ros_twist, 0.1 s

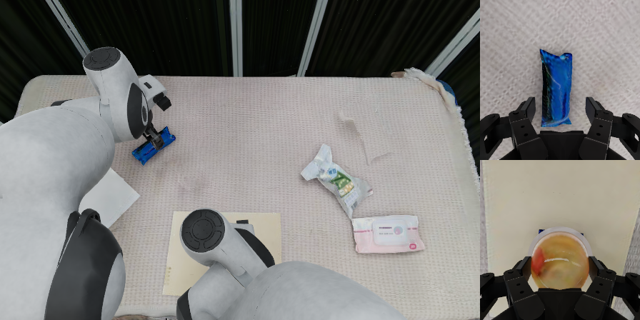R 324 42 47, 1 0 -100, -99 -14 0, 69. L 622 257 69, -1 -1 -100, -67 -74 2, 62. Camera 237 -20 870, 38 2 -92, 6 -100 0

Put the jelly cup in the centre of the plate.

right_twist: {linear: {x: -0.002, y: -0.001, z: -0.022}, angular: {x: 0.00, y: 0.00, z: 0.00}}
right_gripper: {position: 0.069}
left_twist: {linear: {x: -0.001, y: 0.000, z: -0.080}, angular: {x: 0.00, y: 0.00, z: 0.00}}
left_gripper: {position: 0.062}
